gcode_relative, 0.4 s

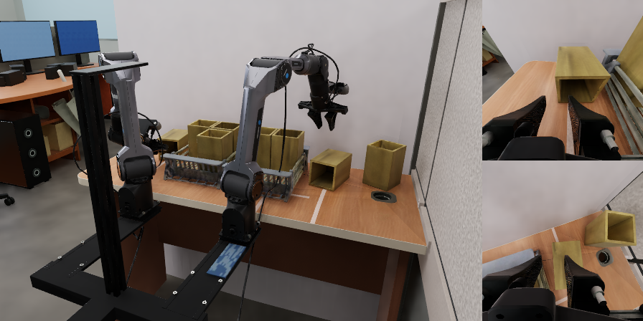R 426 -285 185, 36 -18 -91, -34 -94 5, 38. L 312 317 60, 87 10 -48, 11 -99 0, 38. Camera -770 -462 515, 87 35 -36, 37 -93 0

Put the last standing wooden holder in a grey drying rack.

T1 G91 G1 X9.3 Y-46.1 Z-4.4 A0.3 B-0.8 C-2.1 S37.8
T2 G91 G1 X0.0 Y0.0 Z0.0 A0.0 B0.0 C0.0 S38.0
